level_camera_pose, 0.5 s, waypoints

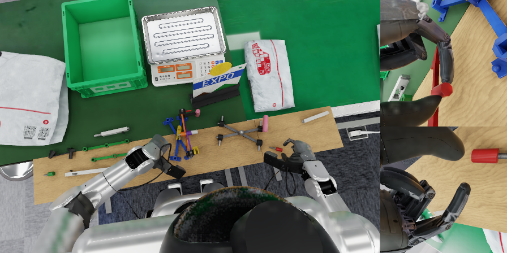R 388 960 118, -4 100 1, 30 0 95, 29, tips 67 137 107, 68 145 132, 26 100 80, 23 99 84, 8 124 87. L -132 977 89, -35 92 -18, -52 -35 -78, 12, tips 37 -137 102, 22 -132 143, -11 -109 87, -17 -111 85, -26 -133 88. Camera 1008, 0 98 22, 100 0 0
R597740279496600501530500595029t500500500i500500500m500500500r500500500l500500500 L467744272465592482448465422012t500500500i500500500m500500500r500500500l500500500

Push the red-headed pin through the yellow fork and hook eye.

R597740279496600501530500595027i500499500 L467741272465592482448465422000
